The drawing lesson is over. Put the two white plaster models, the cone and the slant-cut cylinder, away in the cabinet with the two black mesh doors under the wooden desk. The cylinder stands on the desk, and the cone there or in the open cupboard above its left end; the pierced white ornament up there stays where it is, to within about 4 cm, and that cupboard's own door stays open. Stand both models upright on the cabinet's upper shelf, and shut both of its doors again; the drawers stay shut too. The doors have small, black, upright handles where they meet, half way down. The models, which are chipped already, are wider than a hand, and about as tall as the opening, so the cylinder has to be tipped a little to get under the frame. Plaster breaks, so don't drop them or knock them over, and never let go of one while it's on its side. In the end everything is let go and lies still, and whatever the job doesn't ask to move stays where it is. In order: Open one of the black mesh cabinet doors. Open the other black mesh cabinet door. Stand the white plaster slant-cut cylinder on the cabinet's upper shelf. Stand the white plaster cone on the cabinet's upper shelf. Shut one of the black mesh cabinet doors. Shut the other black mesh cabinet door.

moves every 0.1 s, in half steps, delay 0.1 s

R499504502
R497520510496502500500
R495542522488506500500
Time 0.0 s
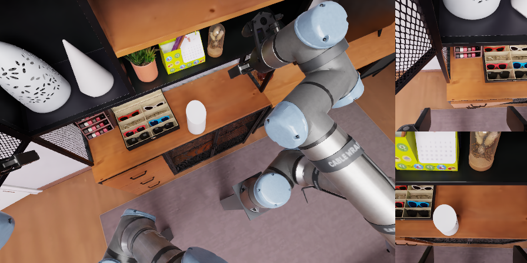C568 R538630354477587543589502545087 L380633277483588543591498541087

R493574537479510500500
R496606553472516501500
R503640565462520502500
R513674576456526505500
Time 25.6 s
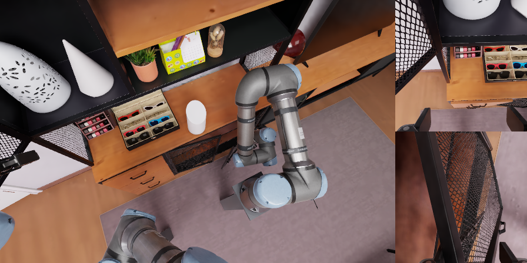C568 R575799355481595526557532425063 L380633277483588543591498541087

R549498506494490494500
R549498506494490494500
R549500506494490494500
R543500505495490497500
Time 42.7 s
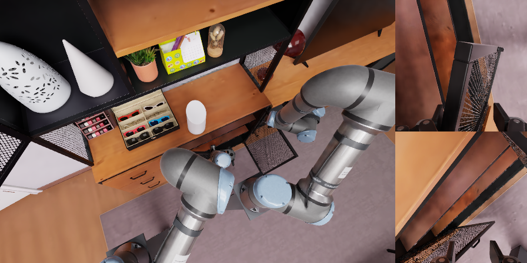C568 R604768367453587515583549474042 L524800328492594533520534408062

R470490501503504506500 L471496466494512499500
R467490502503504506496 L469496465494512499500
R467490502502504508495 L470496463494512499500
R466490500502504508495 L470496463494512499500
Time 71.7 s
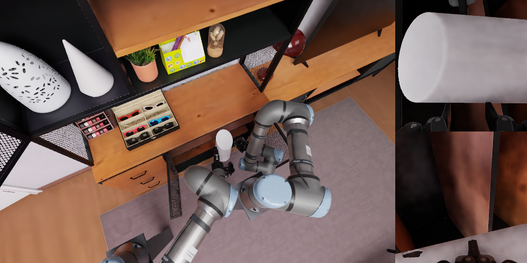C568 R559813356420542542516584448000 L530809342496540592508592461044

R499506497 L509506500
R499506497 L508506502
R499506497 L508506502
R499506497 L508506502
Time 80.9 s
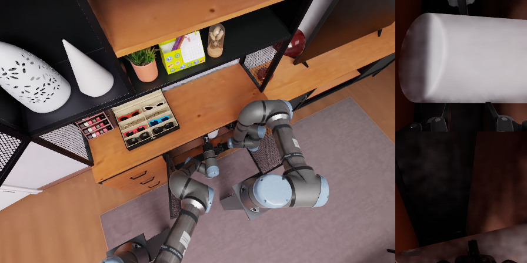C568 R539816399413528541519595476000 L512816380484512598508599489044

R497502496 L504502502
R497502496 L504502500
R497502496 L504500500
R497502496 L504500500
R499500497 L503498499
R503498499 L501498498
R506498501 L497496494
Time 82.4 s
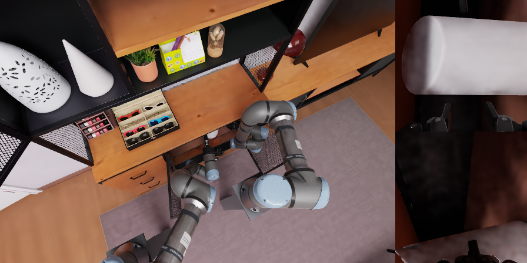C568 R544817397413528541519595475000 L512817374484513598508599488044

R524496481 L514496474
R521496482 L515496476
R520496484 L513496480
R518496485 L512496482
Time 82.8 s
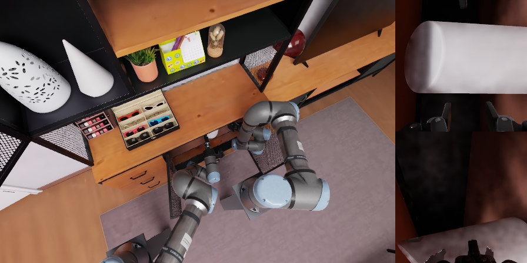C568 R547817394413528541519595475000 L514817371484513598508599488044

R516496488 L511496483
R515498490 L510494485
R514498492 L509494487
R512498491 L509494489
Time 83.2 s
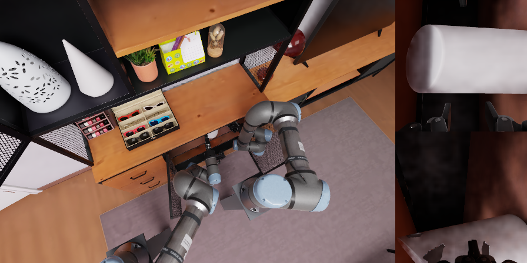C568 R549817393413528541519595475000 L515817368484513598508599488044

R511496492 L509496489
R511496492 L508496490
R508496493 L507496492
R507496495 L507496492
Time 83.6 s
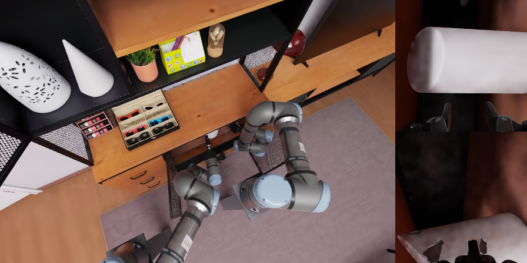C568 R550817391413528541519595475000 L516817367484513598508599488044

R507496495 L506496494
R506496497 L506496494
R506496497 L506496494
R506496497 L506496494
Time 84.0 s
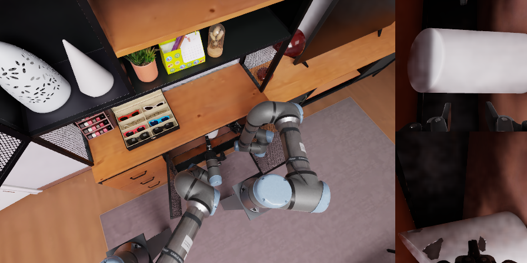C568 R551817391413528541519595475000 L516817366484513598508599488044

R507498495 L506496494
R507498495 L506496494
R507498495 L506496494
R507496495 L506496494
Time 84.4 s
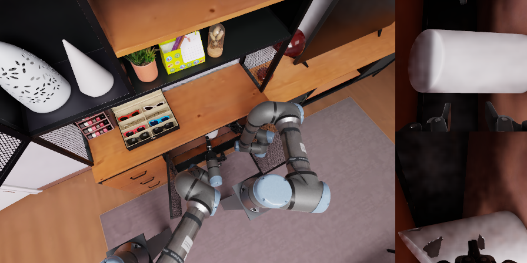C568 R552817390413528541519595475000 L517817365484513598508599488044

R506496497 L506496494
R505496498 L505496496
R504496500 L504496497
R502496501 L503496499
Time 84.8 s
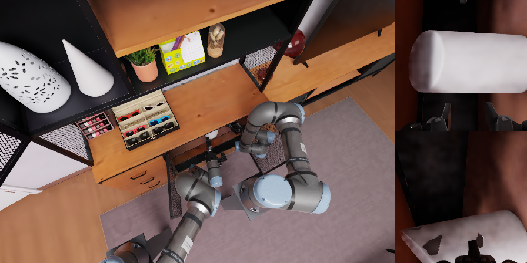C568 R552817389413528541519595475000 L517817364484513598508599488044

R502498501 L502496501
L502496501
L502496501
hold
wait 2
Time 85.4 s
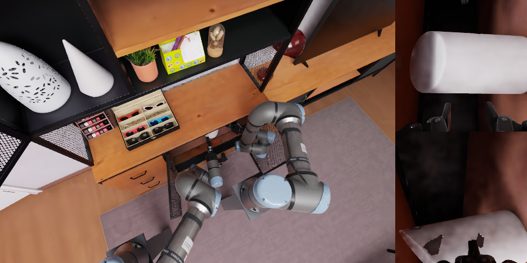C568 R552816389413528541519595476000 L518816364484513598508599489044

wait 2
L491468470486502501500
L483436440472504505500
L472402418463508509500
L463376402460510515500
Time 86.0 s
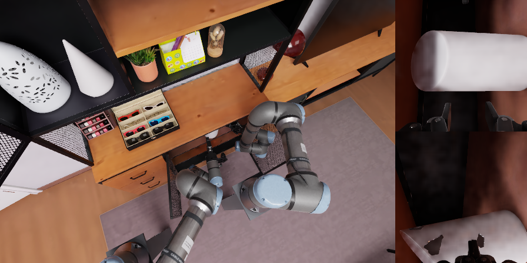C568 R553816389413528541519595476000 L517813362485517597507598484044

L452356405465512522500
L457384428475508521500
L452378437482510524500
L443372450488512530500
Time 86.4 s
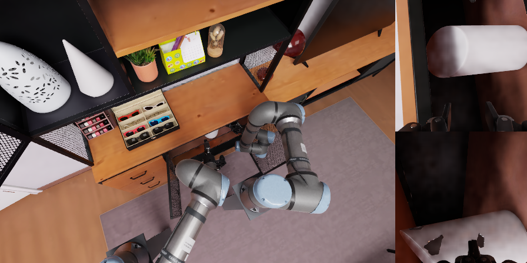C568 R553816389413528541519595476000 L513798351487530594499595469044

L435358457490516535500
L424346463491518541500
L419338469492520544500
L435376478495516534500
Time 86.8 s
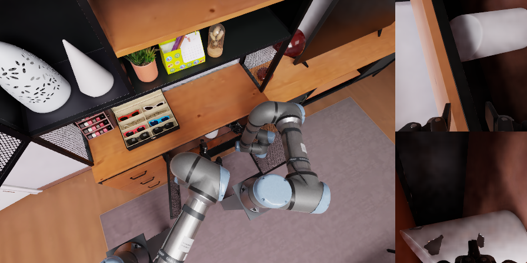C568 R553816389413528541519595476000 L505782346488533594484592466044

L433374481495516534500
L430372482497516535500
L421358482497518539509
L414348482496520541509
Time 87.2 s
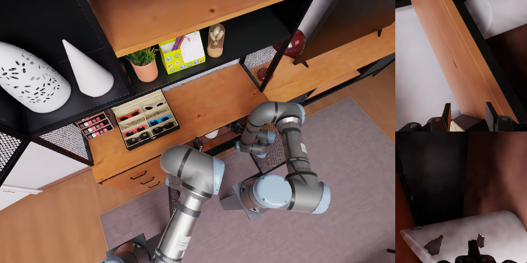C568 R553816389413528541519595476000 L497766343490533594468588465044

L409342482496520545515
L430378486497516535515
L428376486498516538510
L426374485497518539512
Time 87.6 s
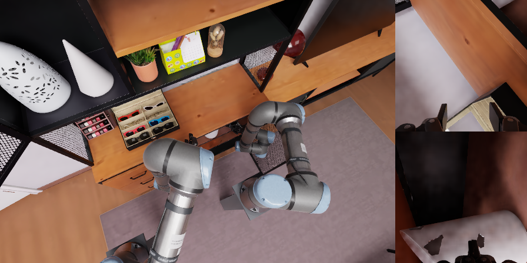C568 R553816389413528541519595476000 L487748342492533594451581467054

L419362485496520544509
L410350485496522548511
L406344485495524550511
L427382487497518539514
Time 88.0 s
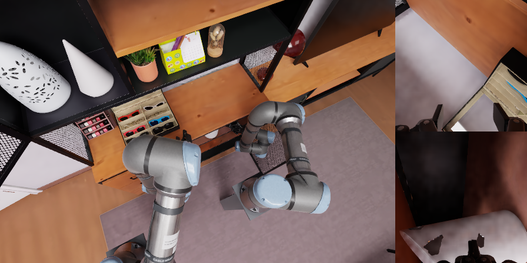C568 R552816389413528541519595476000 L478732340493533594435570471063

L426380489498518538511
L423378490498518538508
L414366489497518542512
L407354490496520545508
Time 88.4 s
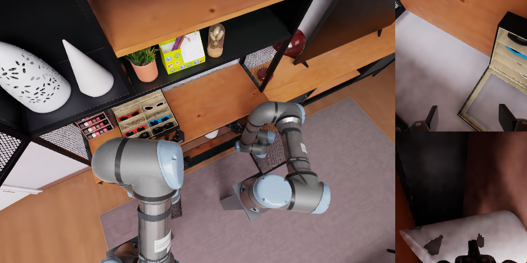C568 R552816389413528541519595476000 L468716339495533594422558476074

L402348492495518547510
L397346491495516547510
L421384493497510535509
L421384495498504533506
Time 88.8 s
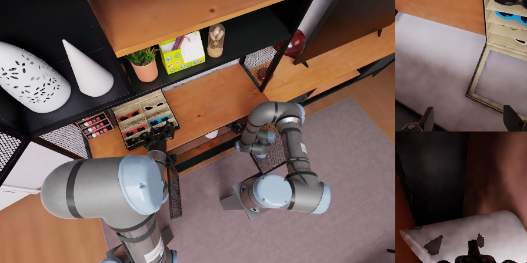C568 R552816389413528541519595476000 L457698338496534594411541481082

L418380496496500532500
L407368499496494532500
L400356500496490532500
L393352503496486532500
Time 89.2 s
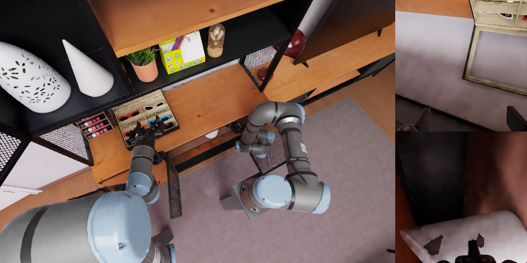C568 R552816389413528541519595476000 L447683338492534594406528481087

L416384504496488523500
L415382506496484523500
L412380506498482524500
L401368510497480526500
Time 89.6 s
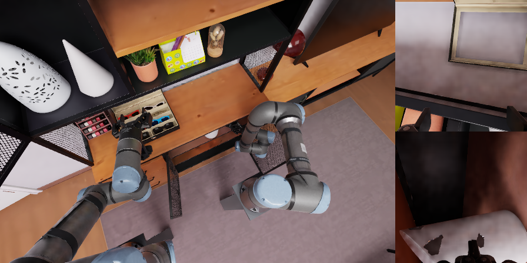C568 R552816389413528541519595476000 L436668338483534592405517476087

L394358515498480529500
L387352518498478529500
L414384515497484521500
L413384521498488517500
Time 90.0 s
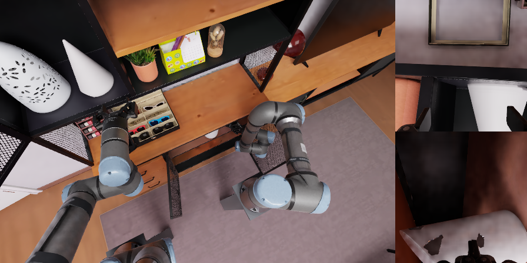C568 R552816389413528541519595476000 L424652340472532590406507468087

L413380525498490512500
L406370535498494508500
L398360540500496504500
L421390532
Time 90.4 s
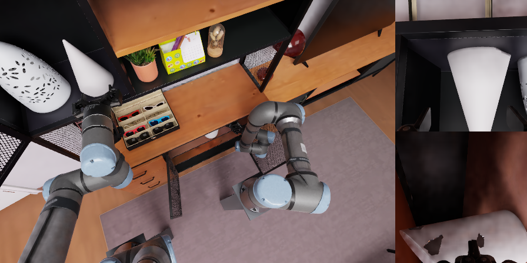C568 R552816389413528541519595476000 L413637343466531589407501464087

L445422522
L468454512
L483476506
L491488504
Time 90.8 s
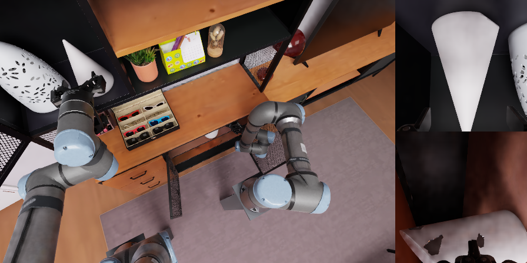C568 R552816389413528541519595476000 L406626346465531588407500463087

L495494502
hold
hold
hold
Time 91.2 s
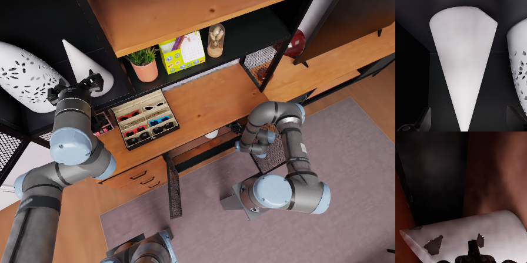C568 R552816389413528541519595476000 L405625346465531588407500463087

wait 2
L499506511
L495510522
L492514532
L488514539
L486516542
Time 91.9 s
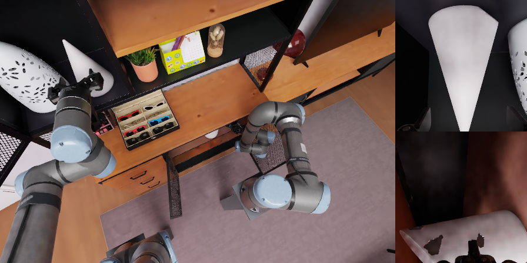C568 R552816389413528541519595476000 L404626348465531588407500463087

L487516545
L487516545
L487514541
L487514541
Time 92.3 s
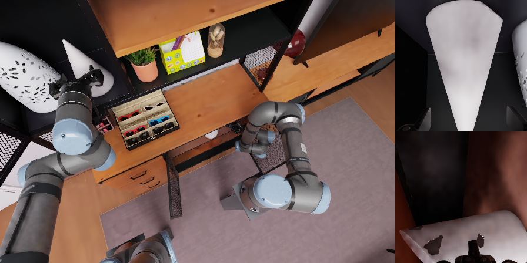C568 R552816389413528541519595476000 L402628353465531588407500463087

L487514541
L487514541
L487514541
L488514539
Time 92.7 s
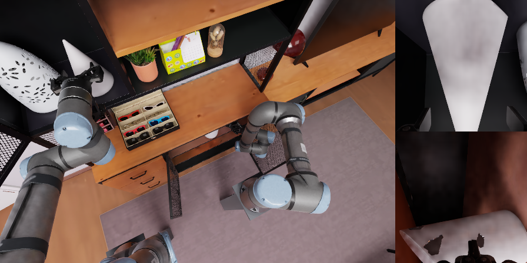C568 R552816389413528541519595476000 L401629358465531588407500463087

L490514535
L490512531
L492510527
L491510525
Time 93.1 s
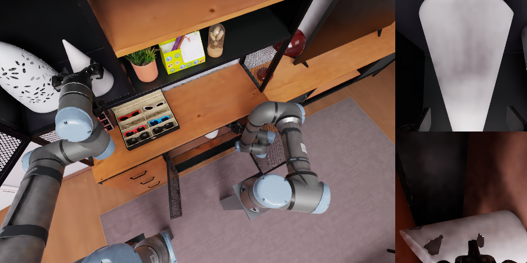C568 R552816389413528541519595476000 L399631362465531588407500463087

L492508523
L493508521
L494508519
L495506518
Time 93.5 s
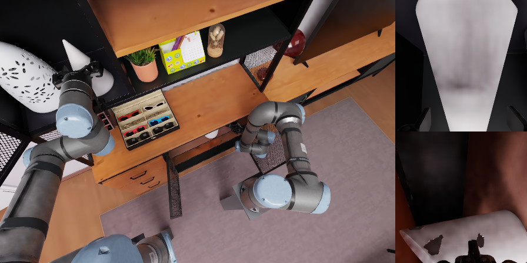C568 R552816389413528541519595476000 L398632365465531588407500463087

L496506516
L496506516
L495506513
L496506511
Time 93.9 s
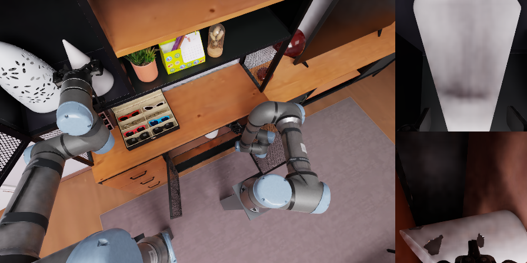C568 R552816389413528541519595476000 L397633367465531588407500463087

L497504510
L497504510
L497504510
L497504510
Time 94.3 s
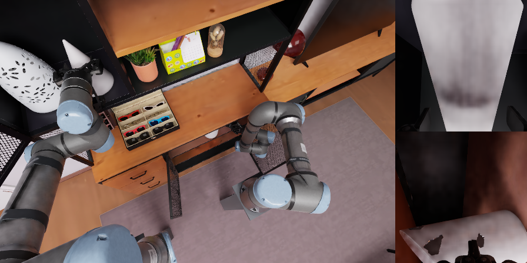C568 R552816389413528541519595476000 L397633368465531588407500463087

L497504510
L498504508
L498504508
L498504508
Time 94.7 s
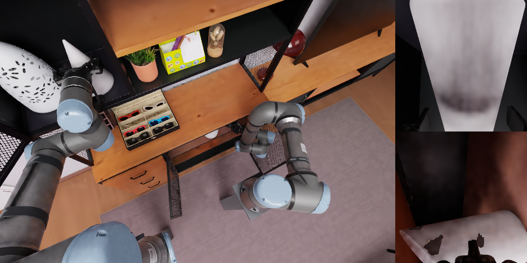C568 R552816389413528541519595476000 L396633369465531588407500463087

L498504508
L498502508
L498502508
L499502506
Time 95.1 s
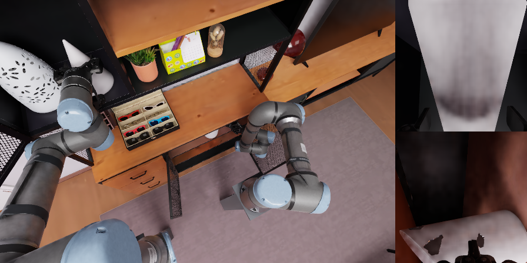C568 R552816389413528541519595476000 L396634370465531588407500463087

L500502504
L500502504
hold
hold
L502502501500500500460
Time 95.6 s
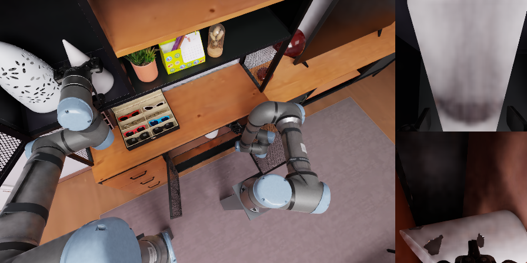C568 R552816389413528541519595476000 L396634371465531588407500463087

L500500500500500500460
L500500500500500500460
hold
L500500500500500500460
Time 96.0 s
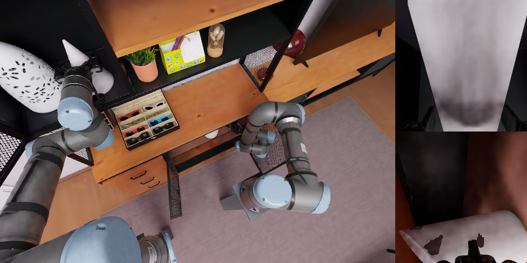C568 R552816389413528541519595476000 L396634371465531588407500463074

L500500500500500500460
L500500500500500500460
L500500500500500500460
hold
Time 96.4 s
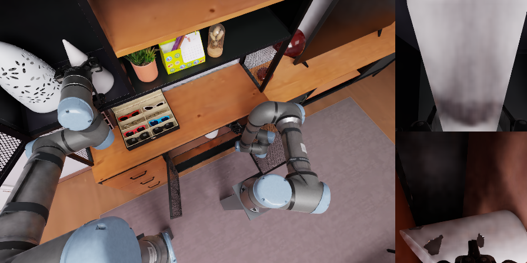C568 R552816389413528541519595476000 L396634371465531588407500463070

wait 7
L500480500
L500460500
L501462498
L501464498
L501476498
L501486498
